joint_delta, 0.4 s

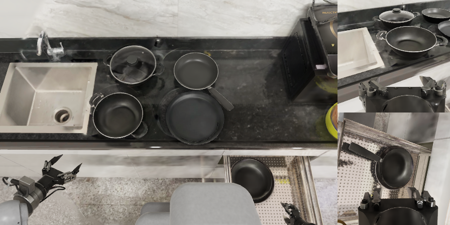R joints -167 69 99 141 -29 24 -28, 132 -407 401, 48 6 -88, 85 20 48, 54. L joints 137 -51 -110 -124 -56 32 47, 298 441 535, 76 -31 -58, -37 -93 1, 88. Camera 25 33 1555, 43 2 -90, 1 -100 -2

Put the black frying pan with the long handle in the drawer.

R570307684508675437323496
